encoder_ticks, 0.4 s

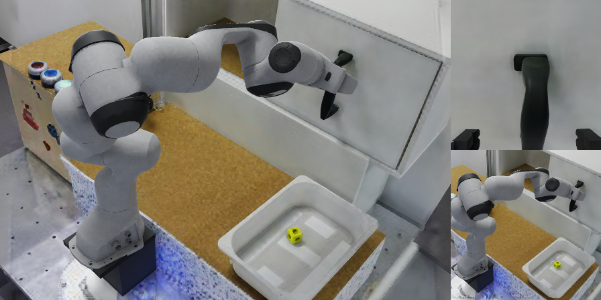R joints 32 -33 -60 -135 14 166 -5, 496 -302 481, 84 3 -54, 3 -100 -1, 78. Camera -561 -827 1181, 59 48 -65, 67 -74 6
2412,1668,1368,515,2208,3937,1990,78

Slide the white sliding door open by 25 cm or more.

2477,1710,1320,548,2228,3956,1988,64
